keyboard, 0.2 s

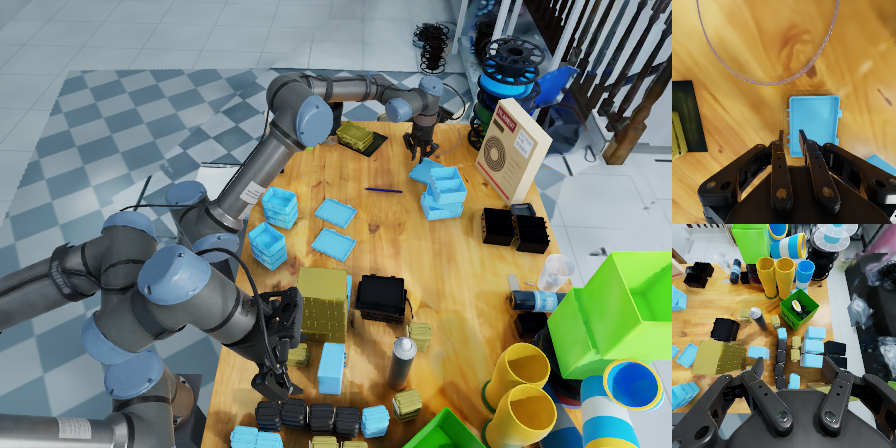R -59 730 305, 48 88 -2, -2 -1 -100, 88. L 300 1110 1249, 0 100 0, 82 0 -57, 25. Camera 1159, 0 77 64, 100 0 0

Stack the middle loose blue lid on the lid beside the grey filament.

L> a7 r2 s2 x1
